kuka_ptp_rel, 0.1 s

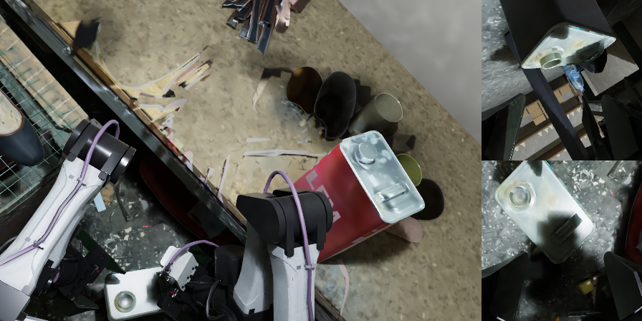R joints 27 149 19 71 -23 -43, 190 -85 -190, 25 56 -79, 95 -28 10, 86. L joints -14 176 32 81 37 -82, 159 57 -225, 20 -67 -72, 80 -31 51, 86. Camera -70 177 870, 47 -27 -84, 17 -90 39

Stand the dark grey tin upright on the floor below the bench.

R: PTP_REL {A1 0.04, A2 0.03, A3 -0.12, A4 0.14, A5 0.11, A6 0.11}
R: GRIP(87.0)
L: PTP_REL {A1 0.14, A2 0.00, A3 -0.01, A4 -0.17, A5 0.15, A6 0.14}
L: GRIP(87.0)
